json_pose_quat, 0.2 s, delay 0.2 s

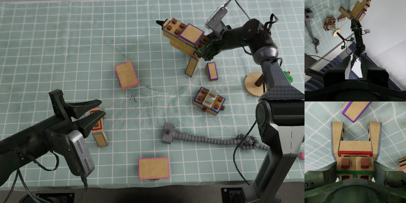R 506 -200 121, 39 47 -80, -79 62 -2, 63. L 198 100 344, 58 -72 -38, 69 18 70, 20. Camera 3 -12 856, 38 -1 -93, -3 -100 0
{"right": {"position": [0.506, -0.200, 0.121], "rotation": [0.292, -0.419, 0.850, 0.130], "gripper": 0.063}, "left": {"position": [0.198, 0.100, 0.344], "rotation": [0.555, 0.639, 0.533, -0.008], "gripper": 0.020}}

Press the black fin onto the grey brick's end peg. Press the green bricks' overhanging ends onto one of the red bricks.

{"right": {"position": [0.503, -0.201, 0.088], "rotation": [0.266, -0.422, 0.856, 0.133], "gripper": 0.021}}
